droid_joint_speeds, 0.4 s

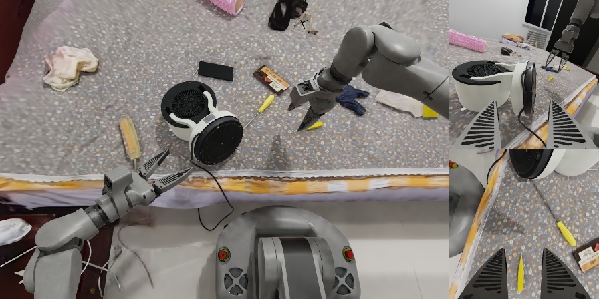R joints 34 -18 -89 -63 7 -26 78, 602 -21 124, 0 16 -99, 95 29 5, 73. L joints 91 50 -40 -101 -47 22 -60, 439 374 161, 65 -65 -38, -62 -75 23, 99. Camera 231 214 822, 35 2 -94, -1 -100 -2

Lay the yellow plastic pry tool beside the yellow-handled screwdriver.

[0.33, 0.43, -1.25, 0.88, 1.20, 0.49, -0.16, 0.49, 0.01, 0.01, 0.00, 0.01, -0.01, -0.02, 0.00, 0.17]
